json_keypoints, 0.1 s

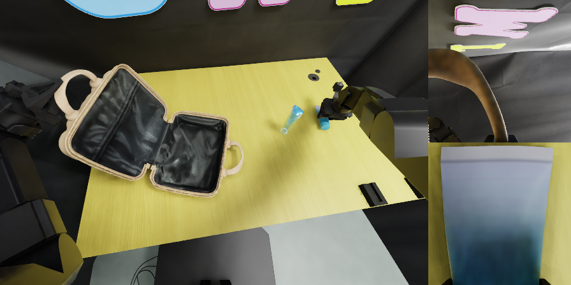R 677 -460 24, 24 -3 -97, -17 -99 -1, 42. L 536 382 315, 67 -70 25, -19 17 97, 7. Base. Camera 218 26 610, 49 -2 -87, 0 -100 2
{"right": {"points": [648.8, -456.6, 141.0, 682.3, -429.3, 24.8, 671.8, -490.8, 24.1]}, "left": {"points": [456.1, 466.0, 284.9, 533.5, 384.0, 328.3, 538.7, 379.5, 302.0]}, "base": [0.0, 0.0, 0.000]}

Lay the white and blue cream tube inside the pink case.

{"right": {"points": [649.1, -457.6, 142.8, 679.4, -434.6, 25.5, 670.5, -490.6, 25.9]}, "left": {"points": [456.1, 465.9, 285.0, 533.9, 383.7, 326.8, 538.4, 379.8, 303.8]}}
